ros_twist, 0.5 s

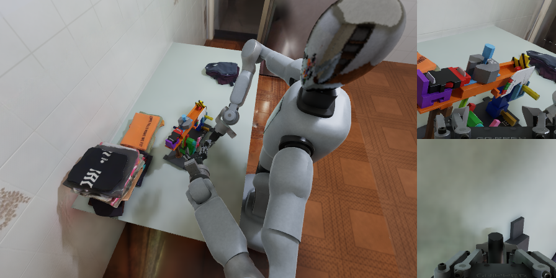R 399 26 42, 39 63 -67, 9 70 71, 18. L 383 106 269, 48 -79 -38, -74 -60 30, 67. Camera 134 540 1041, 21 -53 -82, -93 -38 0

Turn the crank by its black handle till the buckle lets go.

right_twist: {linear: {x: 0.002, y: 0.016, z: 0.013}, angular: {x: 0.00, y: 0.00, z: 0.00}}
right_gripper: {position: 0.000}
left_twist: {linear: {x: 0.000, y: 0.000, z: 0.000}, angular: {x: 0.00, y: 0.00, z: 0.00}}
left_gripper: {position: 0.067}
